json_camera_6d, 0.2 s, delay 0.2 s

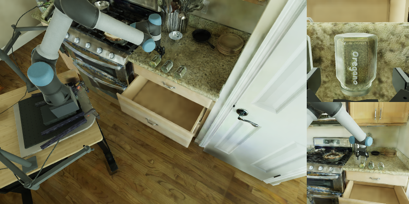R 13 -344 1316, 1 53 85, -85 -45 29, 85. Camera 1017, -1 -53 -84
{"arm": {"position": [0.013, -0.344, 1.316], "rotation": [-0.531, 0.719, -0.448, -0.847, -0.445, 0.291], "gripper": 0.085}}

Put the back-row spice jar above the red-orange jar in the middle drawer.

{"arm": {"position": [0.014, -0.312, 1.360], "rotation": [-0.532, 0.718, -0.449, -0.846, -0.447, 0.290], "gripper": 0.085}}
